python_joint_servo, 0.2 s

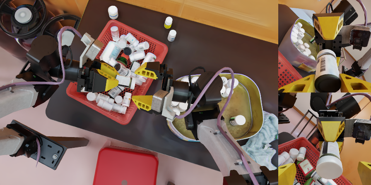R joints 33 118 63 51 -75 -46, 293 70 184, -31 95 -1, 70 23 67, 75. L joints -4 82 26 43 70 -37, 281 132 186, 25 -96 -7, -63 -22 75, 28. Camera 164 8 768, 19 8 -98, 44 -90 1
right.servo_j([0.578, 2.059, 1.107, 0.885, -1.304, -0.801])
right.gripper.move(0.075)
left.servo_j([-0.074, 1.424, 0.447, 0.758, 1.230, -0.642])
left.gripper.move(0.028)

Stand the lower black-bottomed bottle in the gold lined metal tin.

right.servo_j([0.593, 2.068, 1.131, 0.919, -1.281, -0.789])
left.servo_j([-0.078, 1.416, 0.455, 0.785, 1.237, -0.648])
left.gripper.move(0.022)
